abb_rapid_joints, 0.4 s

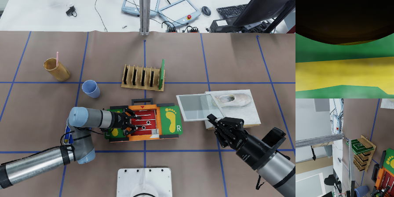R joints -9 -106 134 -18 31 129, 298 -229 337, 75 53 -39, -45 -2 -89, 6. L joints -23 -119 -77 -170 -108 -184, 343 25 59, 4 -76 -64, 100 6 -1, 41. Camera 191 -3 820, 35 -2 -94, -2 -100 2
T_ROB_R: MoveAbsJ [-9.0,-106.5,134.3,-17.6,31.2,128.9], vmax, fine, tool0;
T_ROB_R: g_MoveTo 5.9;
T_ROB_L: MoveAbsJ [-22.8,-118.7,-77.1,-170.4,-108.4,-184.1], vmax, fine, tool0;
T_ROB_L: g_MoveTo 41.1;

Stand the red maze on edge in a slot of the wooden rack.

T_ROB_R: g_MoveTo 0.2;
T_ROB_L: MoveAbsJ [-22.8,-118.9,-76.7,-170.6,-108.2,-184.1], vmax, fine, tool0;
T_ROB_L: g_MoveTo 0.9;
